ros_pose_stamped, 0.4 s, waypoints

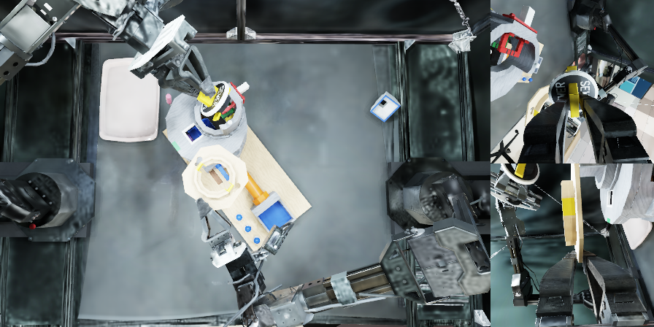R -7 74 246, 90 43 0, 0 1 -100, 4. L 171 58 344, -40 -72 -57, -4 -61 79, 10. Camera 7 6 846, 10 -2 -99, 0 -100 2
right_pose: {position: {x: -0.0065, y: 0.0738, z: 0.2460}, orientation: {x: -0.594, y: 0.382, z: -0.376, w: 0.600}}
right_gripper: {position: 0.0037}
left_pose: {position: {x: 0.1714, y: 0.0585, z: 0.3442}, orientation: {x: 0.879, y: -0.108, z: -0.176, w: 0.429}}
left_gripper: {position: 0.0096}

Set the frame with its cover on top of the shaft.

right_pose: {position: {x: 0.1017, y: 0.0938, z: 0.2698}, orientation: {x: -0.548, y: 0.455, z: -0.440, w: 0.547}}
right_gripper: {position: 0.0000}
left_pose: {position: {x: 0.1741, y: 0.0626, z: 0.3488}, orientation: {x: 0.871, y: -0.083, z: -0.190, w: 0.446}}
left_gripper: {position: 0.0000}
